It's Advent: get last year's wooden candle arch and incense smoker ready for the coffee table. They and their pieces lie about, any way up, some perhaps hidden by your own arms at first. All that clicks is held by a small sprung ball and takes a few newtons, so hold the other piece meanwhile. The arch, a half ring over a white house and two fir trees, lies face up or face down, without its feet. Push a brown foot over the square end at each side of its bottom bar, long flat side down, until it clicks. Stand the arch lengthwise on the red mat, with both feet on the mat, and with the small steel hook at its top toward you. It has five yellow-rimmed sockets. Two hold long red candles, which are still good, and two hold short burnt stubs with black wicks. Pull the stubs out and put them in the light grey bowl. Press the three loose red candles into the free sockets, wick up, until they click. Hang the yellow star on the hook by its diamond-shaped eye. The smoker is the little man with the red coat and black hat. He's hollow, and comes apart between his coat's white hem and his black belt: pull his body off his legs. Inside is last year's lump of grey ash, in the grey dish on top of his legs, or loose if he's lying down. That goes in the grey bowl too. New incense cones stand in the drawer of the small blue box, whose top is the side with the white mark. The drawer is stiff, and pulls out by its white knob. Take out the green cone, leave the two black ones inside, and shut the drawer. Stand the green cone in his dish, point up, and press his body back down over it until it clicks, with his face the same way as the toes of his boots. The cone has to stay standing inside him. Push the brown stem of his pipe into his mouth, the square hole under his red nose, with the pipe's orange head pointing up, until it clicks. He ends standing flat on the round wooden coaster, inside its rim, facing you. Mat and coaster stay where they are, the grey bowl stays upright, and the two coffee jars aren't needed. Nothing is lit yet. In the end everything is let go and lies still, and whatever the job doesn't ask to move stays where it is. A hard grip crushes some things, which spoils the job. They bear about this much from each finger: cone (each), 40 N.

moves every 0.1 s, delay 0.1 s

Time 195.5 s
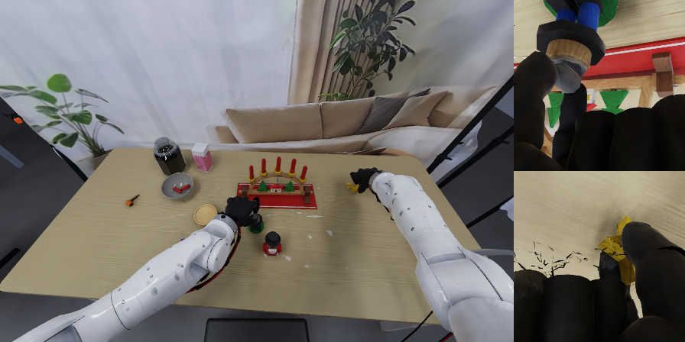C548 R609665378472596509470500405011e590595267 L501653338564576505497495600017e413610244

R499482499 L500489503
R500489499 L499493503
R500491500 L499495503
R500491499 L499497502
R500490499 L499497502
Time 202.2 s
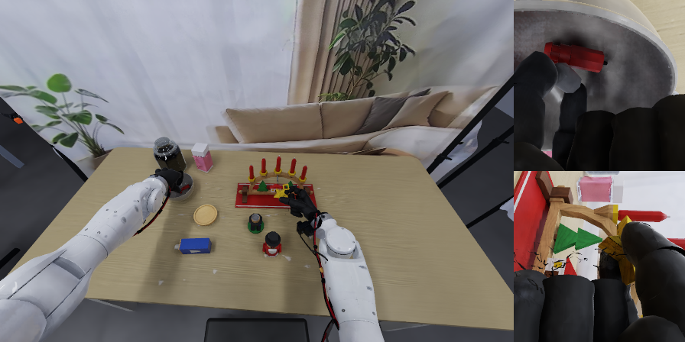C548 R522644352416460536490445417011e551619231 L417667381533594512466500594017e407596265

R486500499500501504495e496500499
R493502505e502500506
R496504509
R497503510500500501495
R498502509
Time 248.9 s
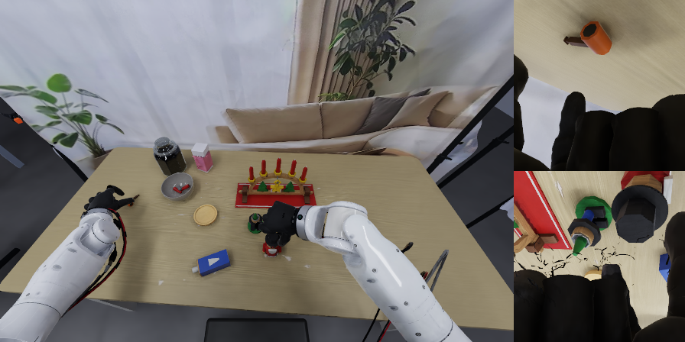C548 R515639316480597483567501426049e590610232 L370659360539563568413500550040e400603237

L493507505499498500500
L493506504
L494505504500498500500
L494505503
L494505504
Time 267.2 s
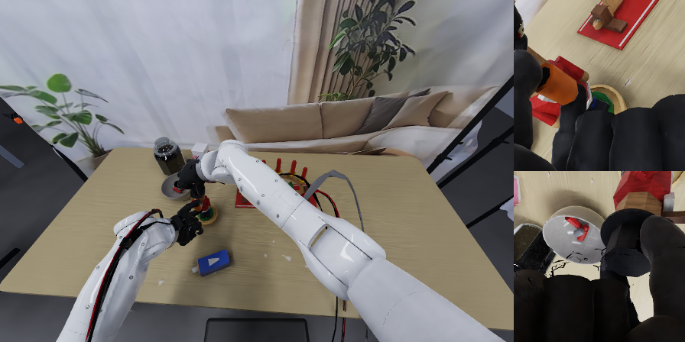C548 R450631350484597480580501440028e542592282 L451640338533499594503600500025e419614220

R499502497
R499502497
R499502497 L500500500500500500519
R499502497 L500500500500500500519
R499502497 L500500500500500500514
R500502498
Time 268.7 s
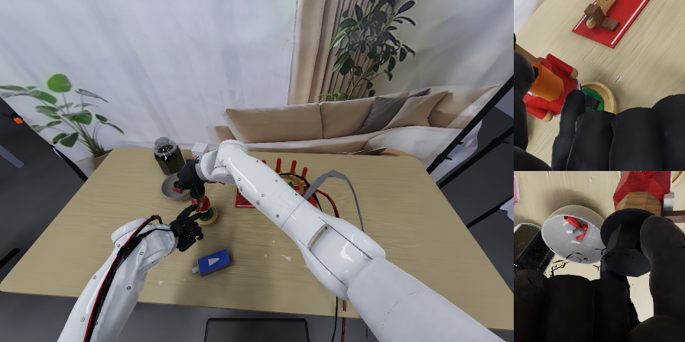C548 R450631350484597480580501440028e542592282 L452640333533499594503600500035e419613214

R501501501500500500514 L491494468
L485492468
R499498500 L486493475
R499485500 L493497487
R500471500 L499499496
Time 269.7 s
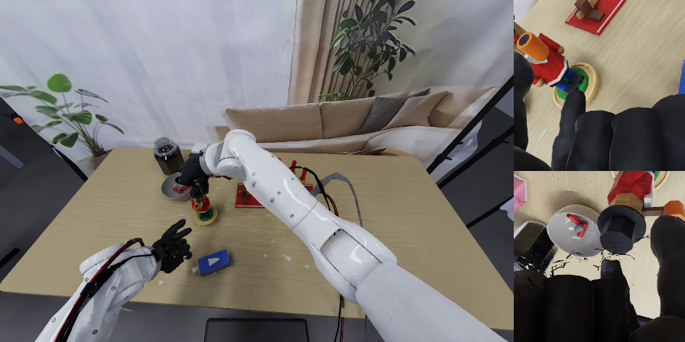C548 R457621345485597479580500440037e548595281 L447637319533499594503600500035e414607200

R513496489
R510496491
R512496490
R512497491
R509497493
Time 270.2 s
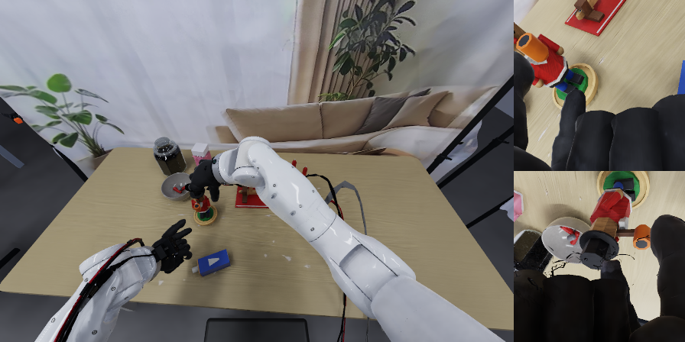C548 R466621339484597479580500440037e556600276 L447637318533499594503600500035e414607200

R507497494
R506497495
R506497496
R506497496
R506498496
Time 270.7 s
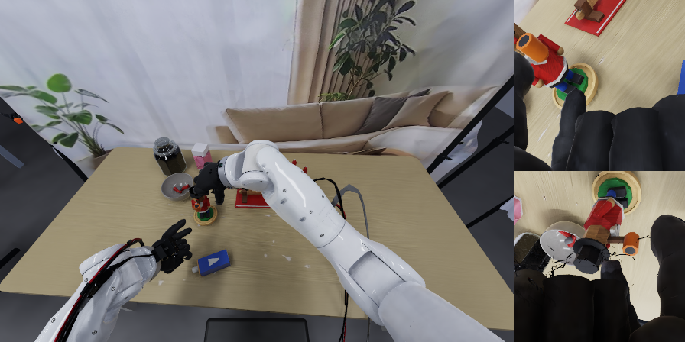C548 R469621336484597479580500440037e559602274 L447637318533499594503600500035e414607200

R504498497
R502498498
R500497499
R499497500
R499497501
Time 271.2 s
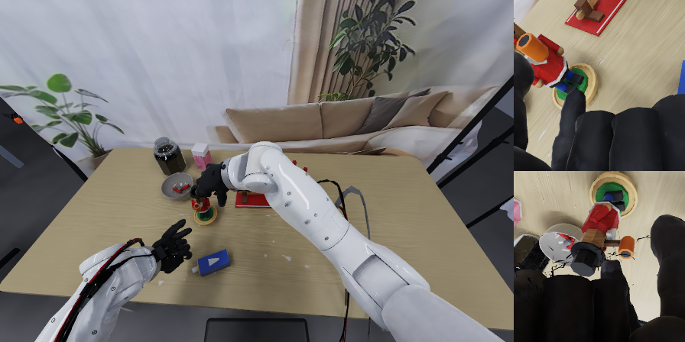C548 R470621335484597479580500440037e561602273 L447637318533499594503600500035e414607200

R499497501
R499497500
R500498500
hold
hold
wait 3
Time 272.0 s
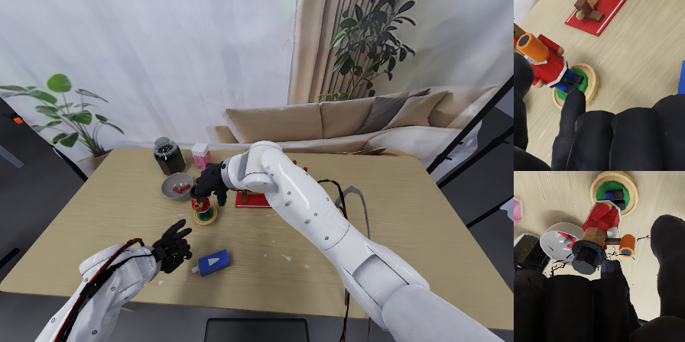C548 R470620335484597479580501440037e561602273 L447637318533499594503600500036e414607200

hold
hold
hold
hold
hold
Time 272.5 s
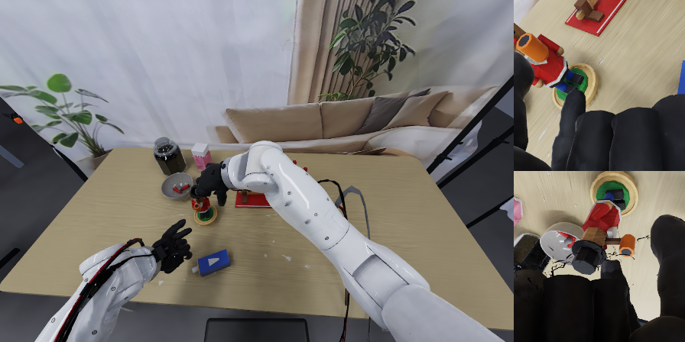C548 R470620335484597479580501440037e561602273 L447637318533499594503600500036e414607200

hold
hold
hold
hold
hold
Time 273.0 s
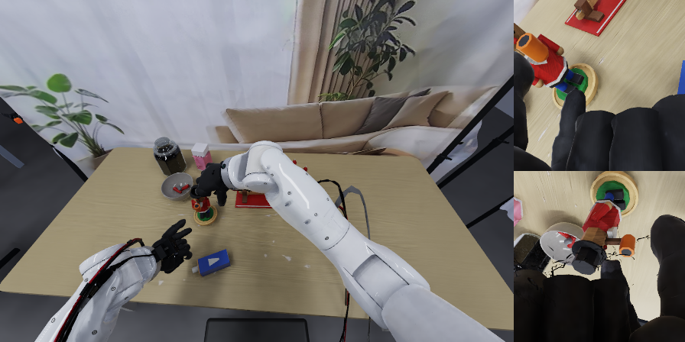C548 R470620335484597479580501440037e561602273 L447637318533499594503600500036e414607200

done
